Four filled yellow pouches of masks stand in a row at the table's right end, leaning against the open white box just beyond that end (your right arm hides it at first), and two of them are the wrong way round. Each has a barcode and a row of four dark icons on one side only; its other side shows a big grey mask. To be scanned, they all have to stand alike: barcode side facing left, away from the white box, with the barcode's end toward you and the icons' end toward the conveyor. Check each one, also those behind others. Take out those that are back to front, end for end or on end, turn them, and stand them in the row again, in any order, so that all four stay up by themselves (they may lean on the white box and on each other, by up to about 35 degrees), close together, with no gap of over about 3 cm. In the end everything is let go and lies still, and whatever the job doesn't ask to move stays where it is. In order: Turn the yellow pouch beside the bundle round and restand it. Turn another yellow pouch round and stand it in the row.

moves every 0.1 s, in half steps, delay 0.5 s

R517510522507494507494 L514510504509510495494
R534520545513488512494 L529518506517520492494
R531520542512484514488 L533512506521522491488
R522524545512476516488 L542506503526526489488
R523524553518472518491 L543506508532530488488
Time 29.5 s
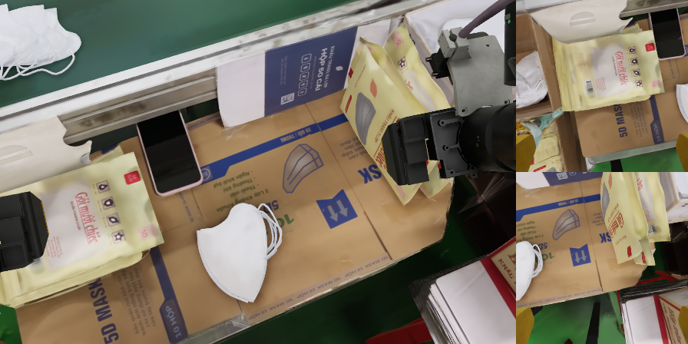C566 R552625316490589544598500521094 L432623291490588547598501520094

R518520547516474518500 L540506505526526489488
R518522547516472518500 L544506506528530489488
R521520555521472521500 L545508510532532488491
R518516547520476519500 L540506505528528489495
R501512524512480514500 L548506506530530490500
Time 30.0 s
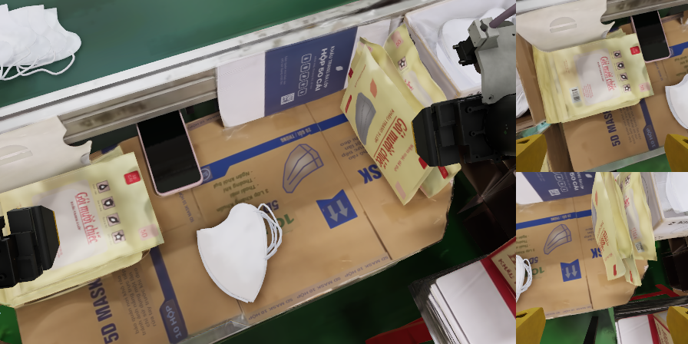C566 R561629326483584552597504525076 L437629293500582557599494509075

R487498510509484509500 L551508509536532489500
R487492504507490507500 L558514506540534487500
R493494505505494505500 L562516504542536485500
R496494503505494505500 L562514504542538485500
R496496503503496504500 L564514502542538485500
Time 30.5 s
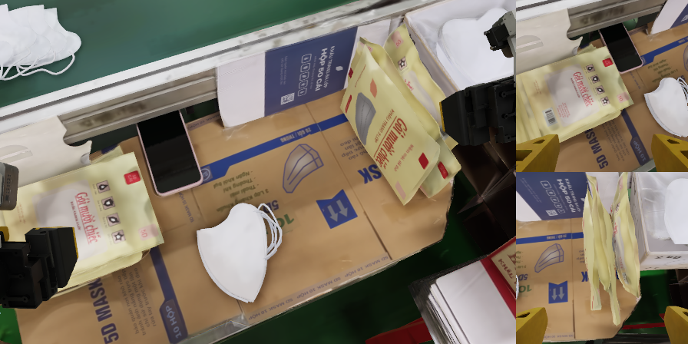C566 R568634335470578556593510536076 L443633294514572568599489492061

R497496504 L564514500542536485500
R497498504 L565516496540534485500
L563516494535532482500
L559516494529530482500
L553514493520526483500
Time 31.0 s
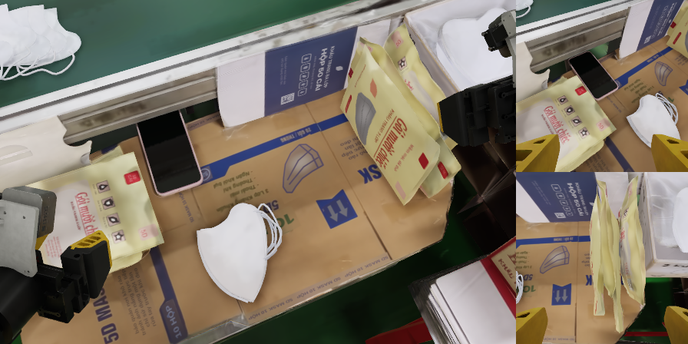C566 R566633335467576556591511539076 L453639297531549581595489470061

L541506491510520485500
L535504493508516487500
L529500494513514492500
L529504494511514491500
L527506493509514491500
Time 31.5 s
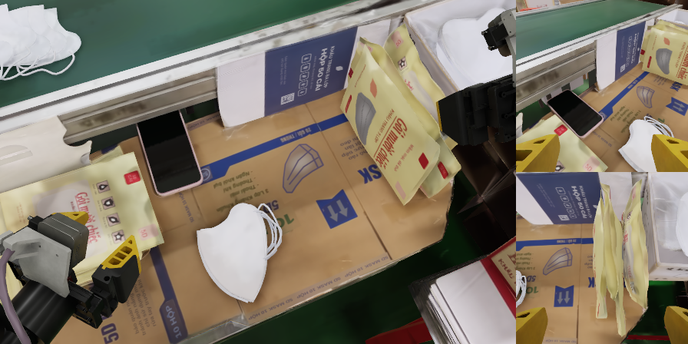C566 R566633336465575556591512540076 L461644298546524586588497453061

L527504495511514491500
L527508495509514491500
L523512495501510490500
L517508494497508492500
L513498496499506496500
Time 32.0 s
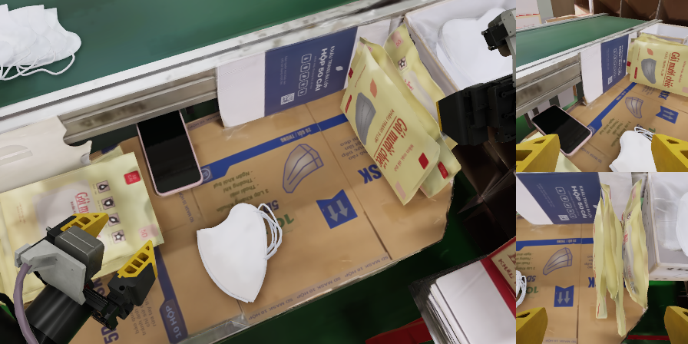C566 R566633336465575556591512540076 L465644298552514584585500448061

L508494497500506498500
L508494497502506498500
L508494497502506498500
L506496497
L506498497
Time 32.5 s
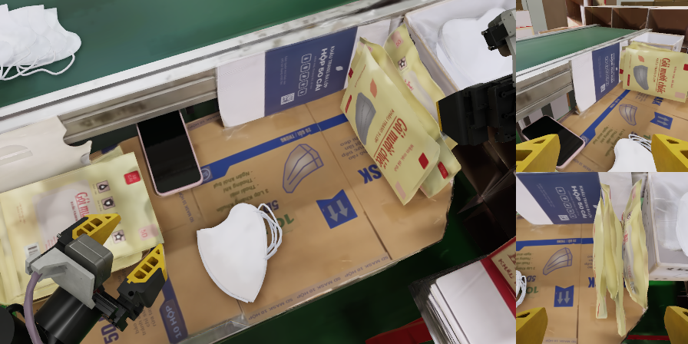C566 R566633336465575556591512540076 L467646298555509583583499445061

L504498499
hold
hold
hold
hold
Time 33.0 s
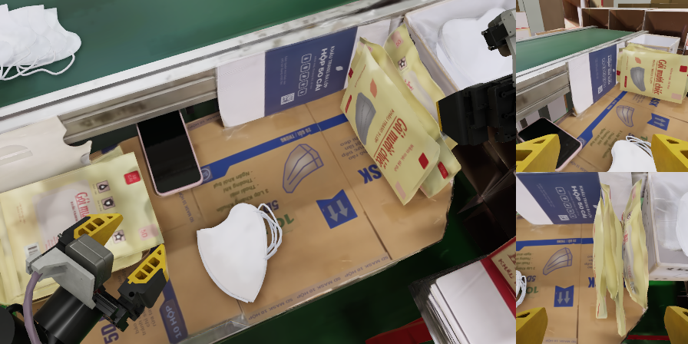C566 R566633336465575556591512540076 L468645298557508582582499443061

R494518501498500488494
R486534502493500475494
R480552497486502466488
R471566488481502461488
R480562485483506461488
R488552484485508464488
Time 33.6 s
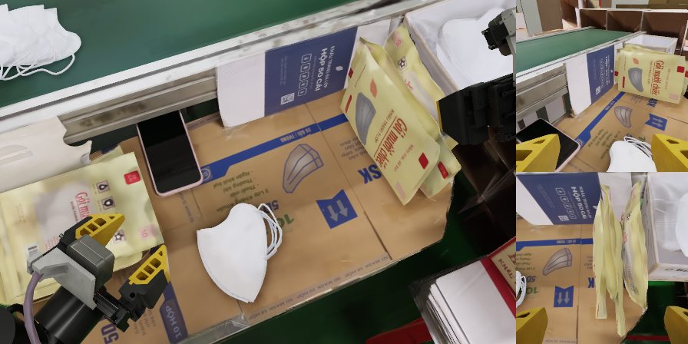C566 R567633336467575558591510540073 L468645298557508582582499443061

R492540483488508470488
R496526483491506479488
R496524483492506483488
R494524485492504483488
R488528484490502485491
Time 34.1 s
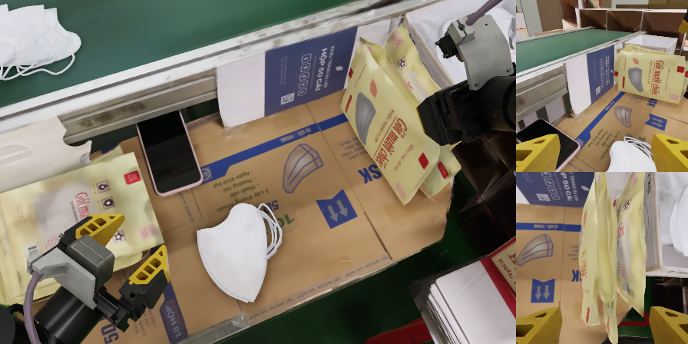C566 R562643338483584551591493541051 L469645298557508582582499442061

R488528486490502485495
R490532487490502485500
R490536487490502485500
R492534487489502489500
R494530487491502493500
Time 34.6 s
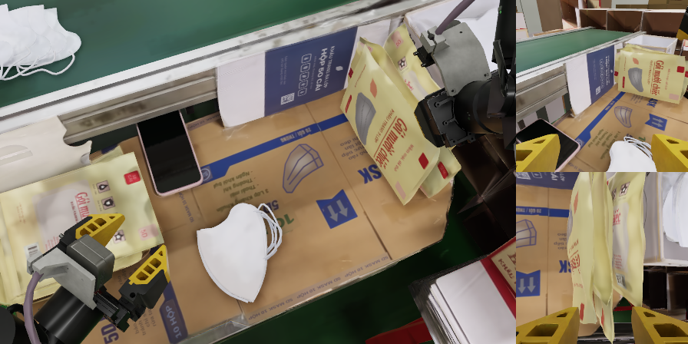C566 R561645338494587549590483540030 L469645298557508582582499442061

R496526487492502497500
R494526487492502497500
R494524487492500499500
R494524487492500499500
R493518489494500499500
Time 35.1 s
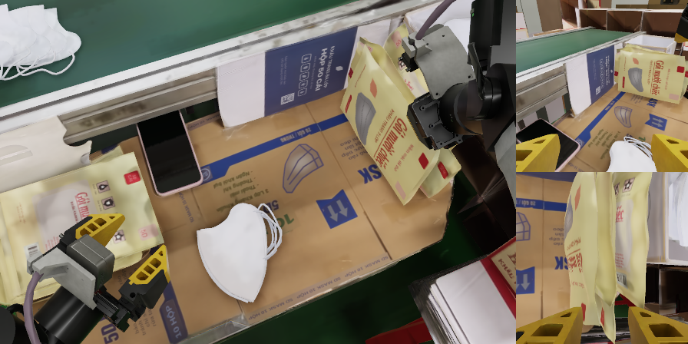C566 R560647338500588547589478541028 L469645298557508582582499442061

R495512493
R497504496
hold
hold
R496522503499500496500
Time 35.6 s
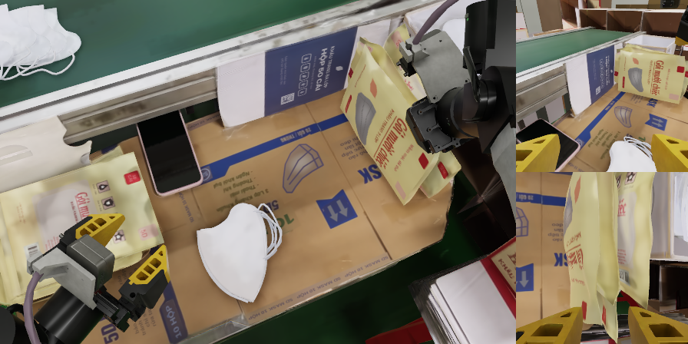C566 R560649337501589545589478541028 L469645298557508582582499442061

R491544509497502492500
R491556511495502491500
R494558511495504493500
R499554510495504495500
R499548510497504496500
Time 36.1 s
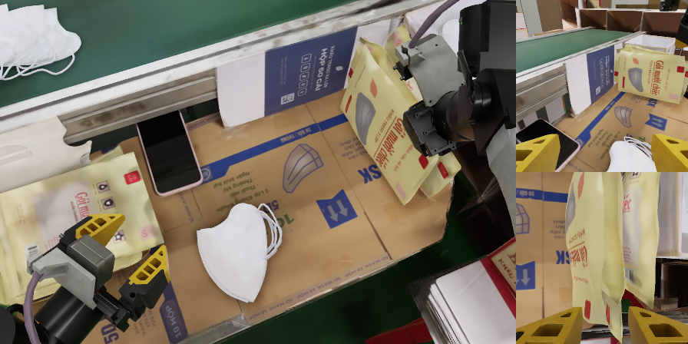C566 R559651337502590544589478541028 L469645298557508582582499442061

R501542510
R503538510
R505532511496502497500
R507528511
R500524512494500501500
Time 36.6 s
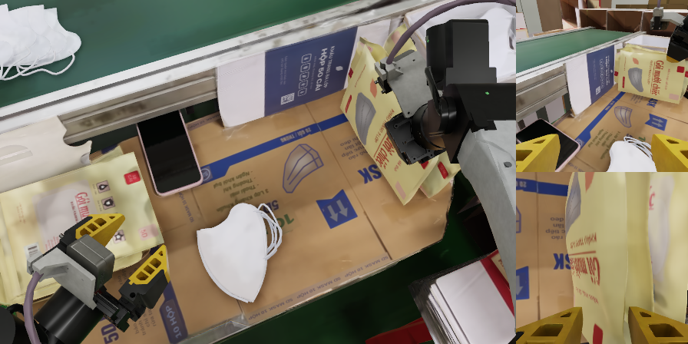C566 R557662339506590542588475541028 L469645298557508582582499442061

R494520513494500503500
R484514516493502509500
R475504521492502513500
R468494528494502515500
R463490534496502518500
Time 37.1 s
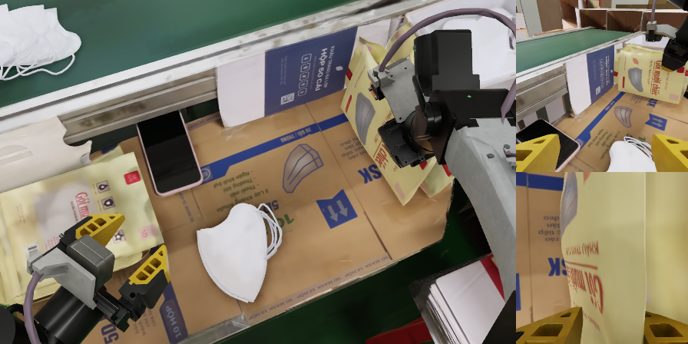C566 R557668341507591540588475541028 L469645298557508582582499442061

R470486526500500514500
R473488525500500514500
R473488523498500514500
R473488525498500514500
R477488521500500512500
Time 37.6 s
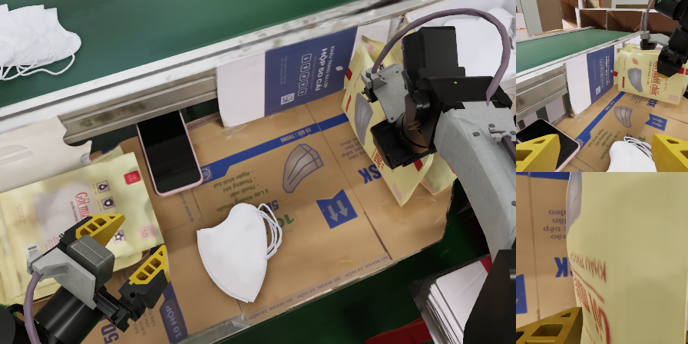C566 R554673342504595531590483541028 L469645298557508582582499442060

R477486521500500512500
R477486521498500514500
R475490523498500514500
R477490521500498512500
R479488519503498510500
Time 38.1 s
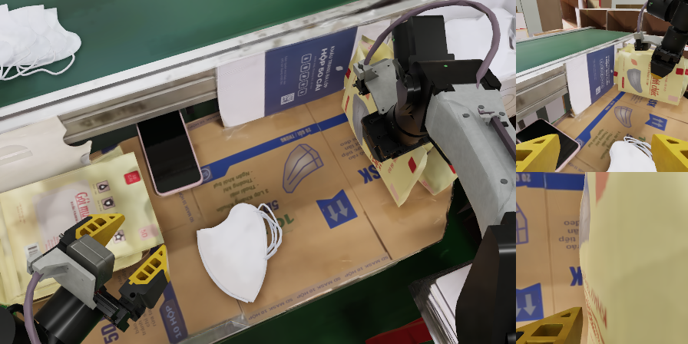C566 R551674344500596527591489540028 L468645298557508582582499443060

R484486518503498508495
R486484516503498506495
R488486517503498506500
R490486515505498507500
R490486515505498507500
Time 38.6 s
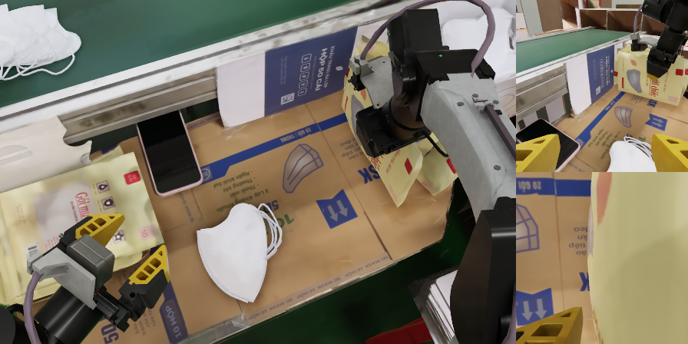C566 R549675345496597524591494540028 L468645298557508582582499443060

R490486515505498505500
R492486515503500504494
R495490509502500502494
R497498504500500502488
R498502498500500500490
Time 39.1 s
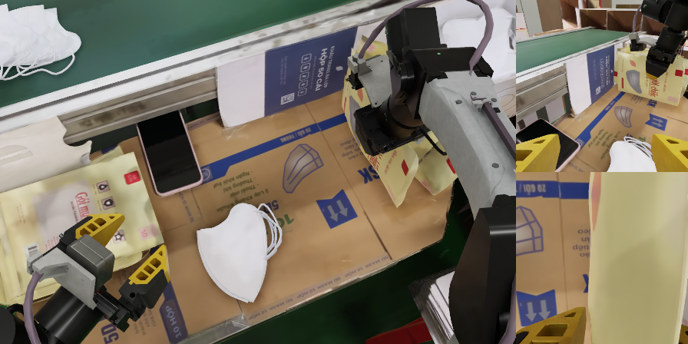C566 R548675345495597524591495540024 L468645298557508582582499443060

R500502498500500500492
hold
hold
hold
hold
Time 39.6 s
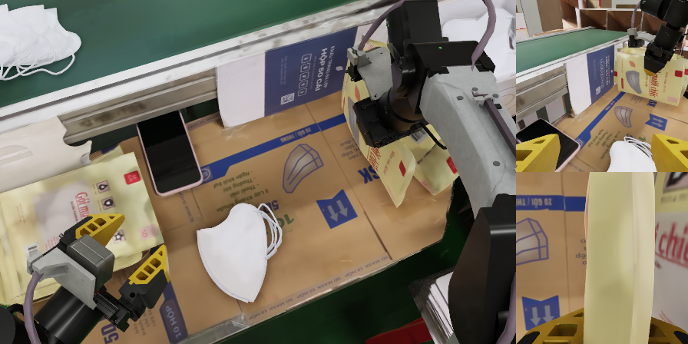C566 R547673347493596526591496540011 L468645298557508582582499443060

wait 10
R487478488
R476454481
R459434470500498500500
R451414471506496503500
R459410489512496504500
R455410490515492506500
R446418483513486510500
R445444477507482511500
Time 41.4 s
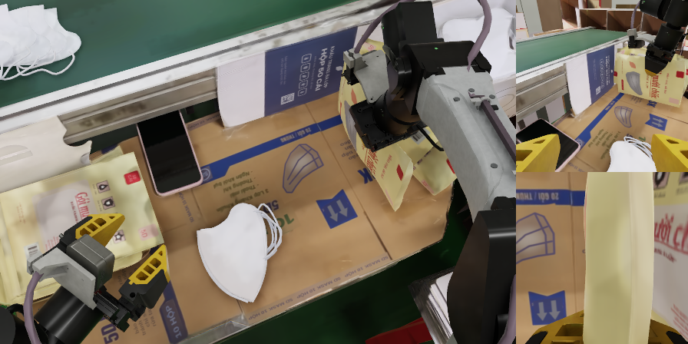C566 R544672342493598520591498541008 L468645298557508582582499443060

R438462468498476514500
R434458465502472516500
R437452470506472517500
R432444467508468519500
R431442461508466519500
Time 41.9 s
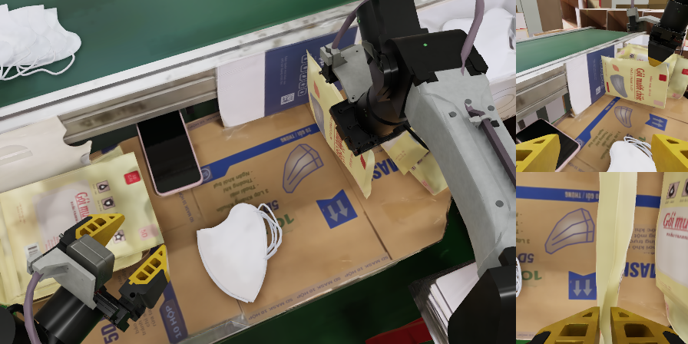C566 R534660336488597522588500548004 L468645298557508582582499443060

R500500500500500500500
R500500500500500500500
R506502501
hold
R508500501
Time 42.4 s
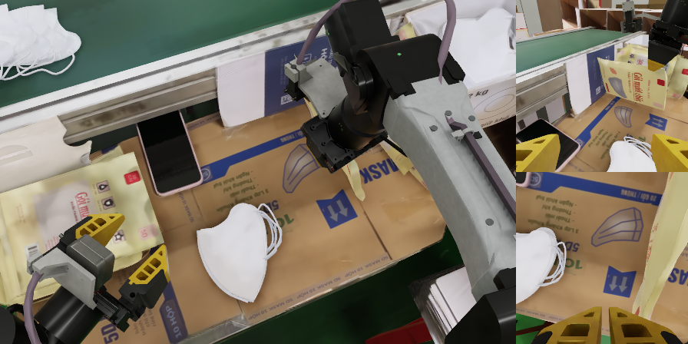C566 R522657329477596515578509562003 L468645298557508582582499443060

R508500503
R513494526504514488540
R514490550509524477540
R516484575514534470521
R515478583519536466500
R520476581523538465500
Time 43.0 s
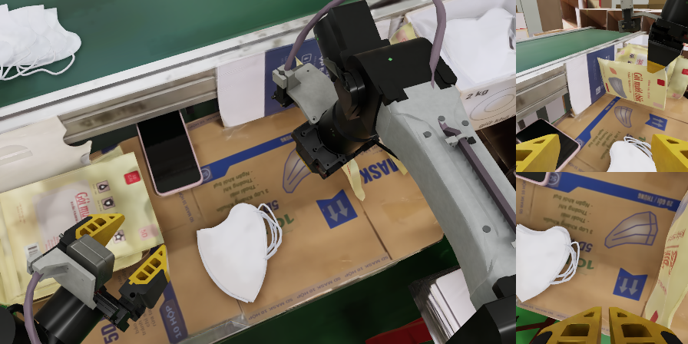C566 R521657328476596515577509563003 L468645298557508582582499443060

R522478581525540465500
R523498572520534470500
R522520563517526478500
R519542553512516485500
R516558545509510491500
